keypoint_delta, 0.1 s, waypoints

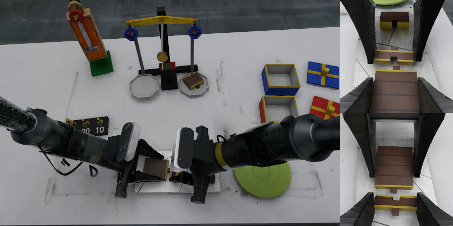R -18 535 180, -67 73 8, 12 0 99, 45. L -69 540 184, 81 58 -9, -11 0 -99, 46. Camera 569, -6 85 52, 100 7 0

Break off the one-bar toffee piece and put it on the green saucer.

R534482504499498508496499489 L500500501501500509500500487
